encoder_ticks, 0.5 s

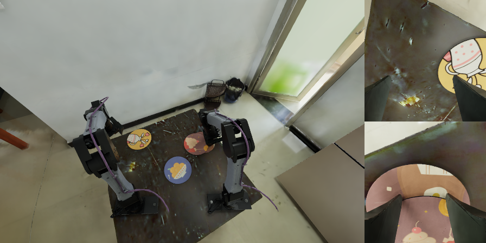R joints 13 114 77 -58 22 99, 347 -182 22, 2 -38 -93, -100 -8 1, 61. L joints 25 106 86 -54 -7 -24, 339 394 102, 18 23 -96, 77 -64 -1, 86. Camera -117 13 827, 62 -3 -79, -4 -100 1
2194,3343,2930,1394,2295,3170,61,2331,3258,3024,1430,1964,1771,86

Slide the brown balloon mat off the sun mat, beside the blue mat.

2303,3406,3022,1319,2282,3305,85,2326,3260,3025,1430,1965,1773,86
